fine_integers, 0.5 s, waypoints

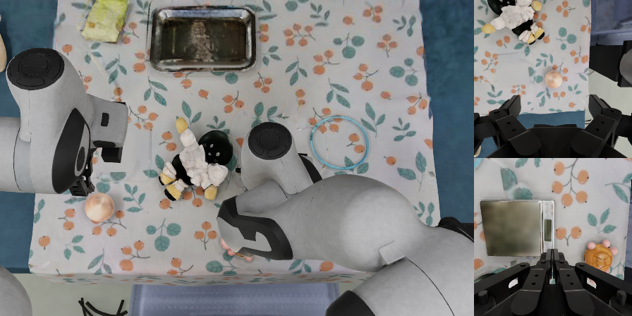R 341 -50 89, 1 0 -100, -100 1 -1, 1. L 321 253 307, -4 2 -100, -100 -1 4, 85. Camera -1 -19 1278, 34 2 -94, 6 -100 0
34051,-5029,8940,-22092,22272,-44,132,32128,25304,30676,22178,-22047,-576,8487

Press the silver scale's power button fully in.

34362,-3724,5915,-22054,22346,40,44,32127,25304,30675,22178,-22047,-576,8487
